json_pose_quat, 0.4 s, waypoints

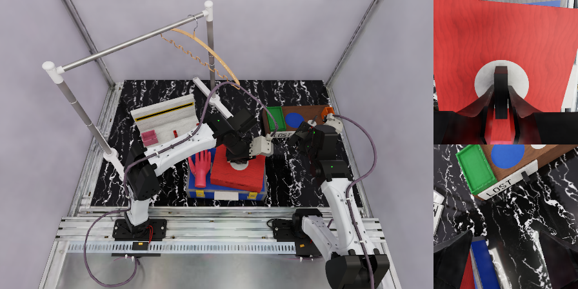R 275 -308 196, 81 -16 -56, -36 -89 -27, 86. L 217 -74 169, -3 -49 -87, -99 12 -3, 15. Camera -171 12 947, 50 0 -86, 0 -100 0
{"right": {"position": [0.275, -0.308, 0.196], "rotation": [0.033, -0.851, 0.231, -0.470], "gripper": 0.086}, "left": {"position": [0.217, -0.074, 0.169], "rotation": [0.178, 0.640, -0.726, 0.179], "gripper": 0.015}}

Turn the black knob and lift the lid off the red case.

{"left": {"position": [0.216, -0.074, 0.164], "rotation": [0.192, 0.631, -0.731, 0.173], "gripper": 0.000}}
